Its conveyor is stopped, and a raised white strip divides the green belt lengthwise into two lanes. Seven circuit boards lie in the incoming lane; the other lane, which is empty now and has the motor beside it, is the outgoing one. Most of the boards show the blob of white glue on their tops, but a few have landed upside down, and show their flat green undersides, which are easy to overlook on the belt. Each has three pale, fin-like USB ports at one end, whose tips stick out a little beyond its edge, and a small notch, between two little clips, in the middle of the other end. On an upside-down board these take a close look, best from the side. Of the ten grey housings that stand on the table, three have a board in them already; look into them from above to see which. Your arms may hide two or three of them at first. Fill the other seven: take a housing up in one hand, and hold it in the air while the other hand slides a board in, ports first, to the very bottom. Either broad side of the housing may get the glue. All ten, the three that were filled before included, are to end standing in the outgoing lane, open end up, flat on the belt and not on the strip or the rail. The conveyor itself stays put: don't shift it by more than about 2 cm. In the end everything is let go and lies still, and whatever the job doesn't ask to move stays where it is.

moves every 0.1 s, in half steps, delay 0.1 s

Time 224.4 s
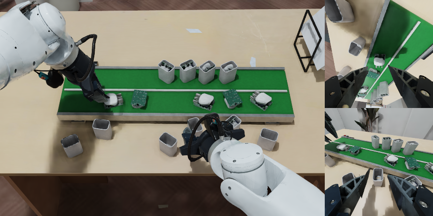C555 R513701381476558578596500529043e586656274 L455696402535593509468503595050e424603325

R496502492 L496502502504508508500
hold
hold
hold
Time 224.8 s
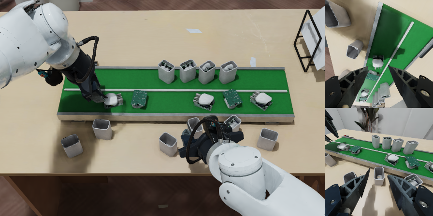C555 R512701381476558578596500529043e586656274 L455696402533594510471500596050e424603325

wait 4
R500508504 L500510500
R500516506500498500500 L498518500
R500532506500496502500 L498534498500498500500
R500540508500494500500 L498544500
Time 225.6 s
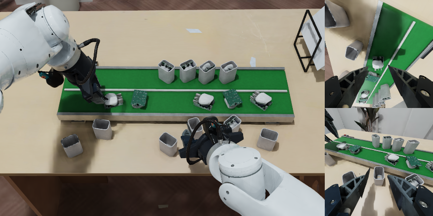C555 R512704381475557579595500530043e585656274 L455700403532594511471499596050e425605325

R502542504 L500542498
R500534502 L500534498498498500500
R498524500 L502524498
R498520500 L502518498
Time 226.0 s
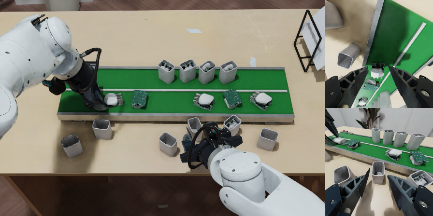C555 R512710382474557578595499532043e585657274 L454707403532594510470500595050e428610325

R498512500 L502510500
R498508498 L502506500
R498504500498500502460 L502502500500500498460
R498504500498500502460 L502502500500500498460
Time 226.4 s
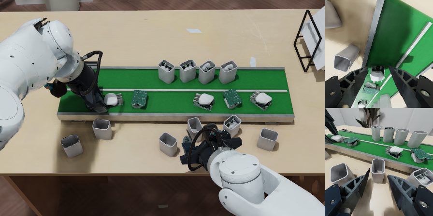C555 R512712382474557578595500532030e584657274 L455708402532594510470500595038e429612325

R498502500500500500470 L500500500500498498462
R498502500500500500471 L500500500500498500467
R498502500500500500471 L500500500500500500467
L500500500500500500467
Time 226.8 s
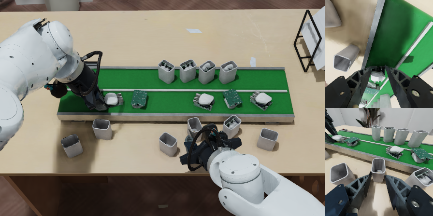C555 R512712382474557578595500532030e584657274 L455708402532594510469500595034e428612325

R500488500 L500486500
R500474500 L500472498
R500446502 L498446502
R502426504 L498430502
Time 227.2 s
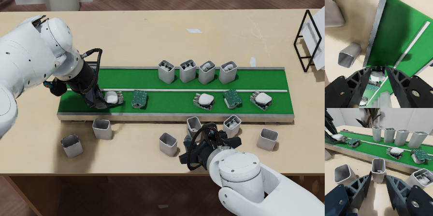C555 R512708381474558577595500532030e585657274 L455703402532594510469501595034e426608325

R502444504 L498450504
R502476504 L498480502
R504496502
R502498502
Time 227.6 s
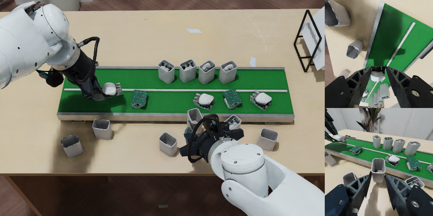C555 R512701382474557578595500532030e586655274 L455697402533594510469500595034e424603325

hold
R502498502
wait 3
R502498500 L500500500486460495490
R504496502 L500500500472418491490
R506492502500498500490 L502502500467404488490
R508490502 L506502498467406488490
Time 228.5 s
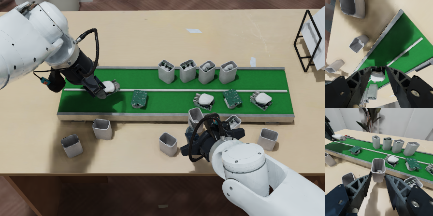C555 R513701382474557578595500532030e587655274 L454697403532594511429516569034e422604324

R512486503500494502490 L504502496467406488490
R514484505500492502490 L506500496467406486490
R522480509500494500490 L506500494465404486490
R522478507500494500490 L506502494461396486490
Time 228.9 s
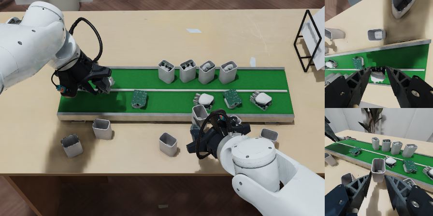C555 R516698383471558576593500536030e591652274 L454697404532594513405531511034e419607322

R522476507500494500490 L506502490455384484490
R522478507500494500490 L503504484449372482490
R518480507500492500490 L501504476443362481490
R518482507500492500490 L504506468439360479490
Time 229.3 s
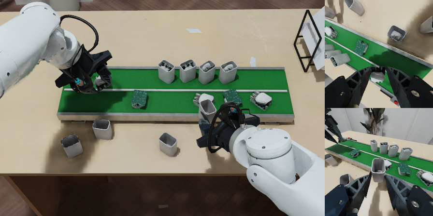C555 R520694384467558575592501540030e595648275 L454696407531594516422535448034e418610322

R518484507500494500490 L508504468441368477490
R518486507500494500490 L509502480453386480490
R516488505500494500490 L518494493477438485490
R516488505500494498490 L532488492495478486490
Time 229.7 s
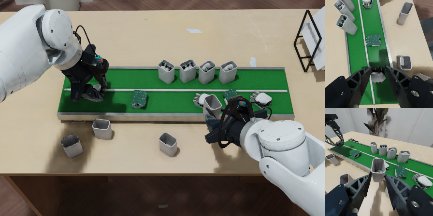C555 R523691385463558573590501545030e598645275 L455696402534594511487516402033e417612321

R512490503500494500490 L549478488501488484490
R512492503500494500490 L563472483503488482490
R510494504 L565470483503490482490
R510494506500496500490 L563472481501490484490
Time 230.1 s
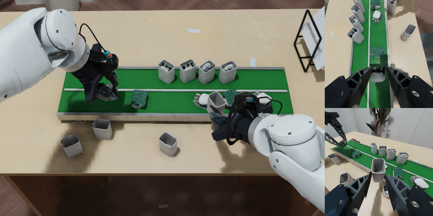C555 R525689386461558572588500548030e600642275 L466691400543589515497518402033e412612319

R506494504 L563470481501488484490
R510494504502496498490 L569468479501490482490
R504496502 L541480486501494488490
R504498502500496500490 L541482488501494488490
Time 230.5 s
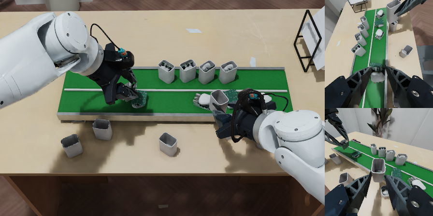C555 R526688386459558571587500550030e601641275 L478686396551584519505519402033e408613316

R504498500 L553476487501488486490
R508496502500496500490 L569468481501488482490
R504498502 L543480486501494488490
R504498504 L539482486502494490490
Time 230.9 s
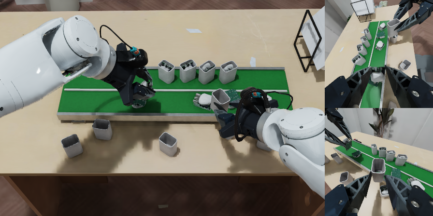C555 R527687386457558570585500552030e601640275 L488681393557579524514519403033e407614315

R502498500500496500490 L551476485501490486490
R504498500 L569468479501490482490
R506498502 L541482486500492490490
R502498502500496500490 L543480486502492490490
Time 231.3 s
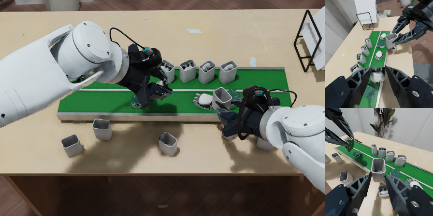C555 R528687387456558569584500554030e602639275 L498676391562573528522518404033e406617314

R502498500500494500490 L555472485501490484490
R506498502500496500490 L571468477501490482490
R504500502 L543482486502494490490
R502500502500496500490 L547482484501494488490
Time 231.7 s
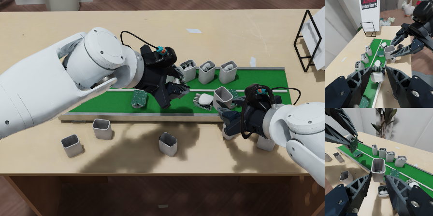C555 R528686387454558568583500556030e602638276 L508671388566567533530517406033e407620313

R502498500 L553474487501488482490
R506498502500496500490 L561472479499490482490
R504498502 L555476481501488482490
R504498502500496500490 L551478483503486480490
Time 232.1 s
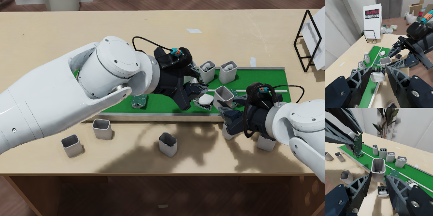C555 R529685387453558566581500558030e603637276 L517666386570558541541515410033e409625313

R502498500 L541486482501492482490
R504500502 L534488492499490482490
R502500500 L528490503501488482490
L528492499501490484490
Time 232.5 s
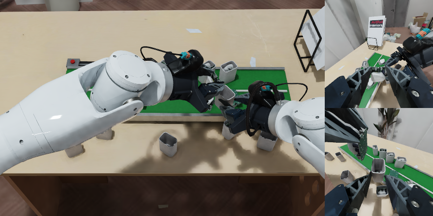C555 R529685387452558566581500559030e603636276 L525663385573548548549510414033e411631311

L522498501499490484490e515536487
L518498505499490484490e515536487
L514502507499488484490
L510502508499490488490
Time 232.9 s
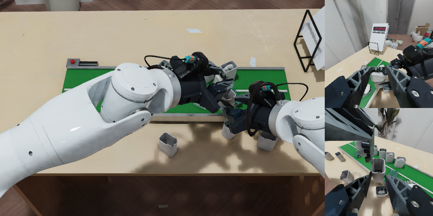C555 R529685387452558566581500559030e603636276 L528662386575540553556505417033e413637309

L510504508500492490490
L511502511502492490490
L506502508500494492490
L502502502
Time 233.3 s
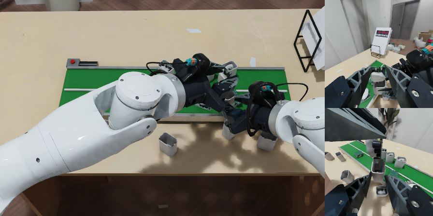C555 R529685387451558566581500559030e603636276 L530662387575535557560502420033e415640308

hold
hold
hold
L502506502500502500490
L504512502
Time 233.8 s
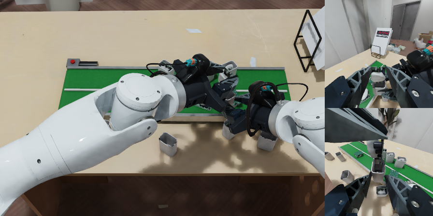C555 R529685387451558566581500559030e603636276 L530662387575535557560501420033e415640308

L504514500500504500490
L502514498
L500518500
L500516500
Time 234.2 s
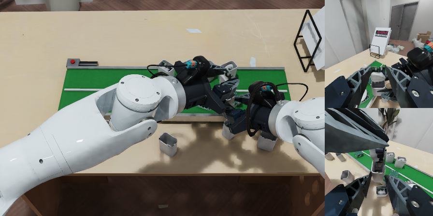C555 R529685387451558566581500559030e603636276 L531665388576534555559501419033e416641308

L500516498
L500516498
L500516500
L500516500
